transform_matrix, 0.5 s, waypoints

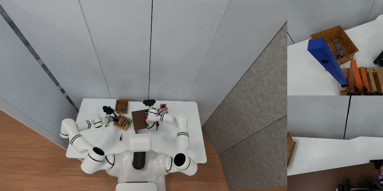R 493 -58 139, 49 4 -87, 7 -100 -1, 40. L 426 242 118, 50 -22 -84, -40 -92 0, 11. Camera -158 -34 1384, 55 3 -83, 4 -100 -1
right matrix: 0.868 0.072 0.492 0.493 0.060 -0.997 0.040 -0.058 0.494 -0.005 -0.870 0.139; gripper: 0.040
left matrix: 0.771 -0.399 0.497 0.426 -0.336 -0.917 -0.215 0.242 0.541 -0.001 -0.841 0.118; gripper: 0.011

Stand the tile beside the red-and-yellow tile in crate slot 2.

right matrix: 0.867 0.072 0.493 0.493 0.061 -0.997 0.039 -0.058 0.495 -0.004 -0.869 0.139
left matrix: 0.723 -0.397 0.566 0.426 -0.312 -0.918 -0.245 0.243 0.617 0.000 -0.787 0.111; gripper: 0.000
